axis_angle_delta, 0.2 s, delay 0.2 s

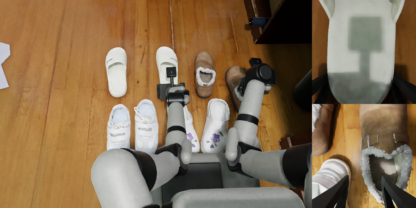R 466 -270 119, 25 16 -95, -1 -99 -17, 45. L 531 37 16, 61 3 -79, 4 -100 0, 79. Camera 50 128 988, 38 -2 -92, -3 -100 1

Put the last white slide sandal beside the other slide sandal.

right position: 0.0 0.0 0.0; rotation: 0.54 -0.72 0.43 0.1; gripper: 4.6
left position: 0.0 -0.1 0.8; rotation: 0.24 0.52 -0.82 0.5; gripper: 3.9
